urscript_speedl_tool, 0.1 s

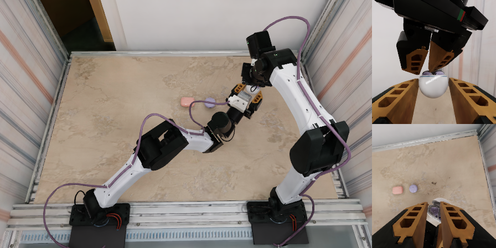R 236 714 588, 6 87 49, 99 2 -15, 20. L 237 742 563, 57 -34 75, 79 -2 -61, 49. Camera 950, 0 87 50, 100 -1 0

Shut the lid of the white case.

speedl(in_tool([0.014, 0.009, -0.048, -0.02, -0.05, -0.01]), a=5) # right
rq_move(203) # right
speedl(in_tool([0.004, 0.006, 0.002, -0.05, 0.01, -0.01]), a=5) # left
rq_move(238) # left
